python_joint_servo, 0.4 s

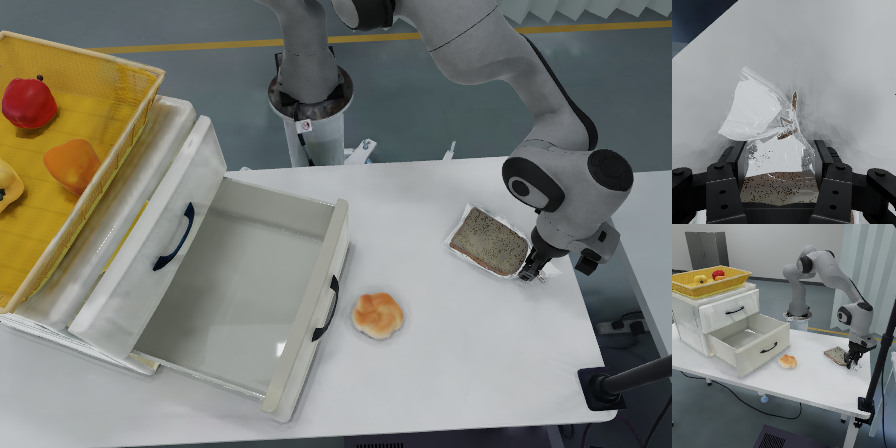R joints 22 55 12 -78 -13 132 -51, 623 382 17, 0 0 -100, 70 -72 0, 44. Camera 939 -54 862, -50 5 -87, 16 99 -3
arm.servo_j([0.392, 0.952, 0.210, -1.366, -0.230, 2.298, -0.888])
arm.gripper.move(0.044)

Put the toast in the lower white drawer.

arm.servo_j([0.377, 0.909, 0.221, -1.396, -0.225, 2.277, -0.893])
arm.gripper.move(0.003)
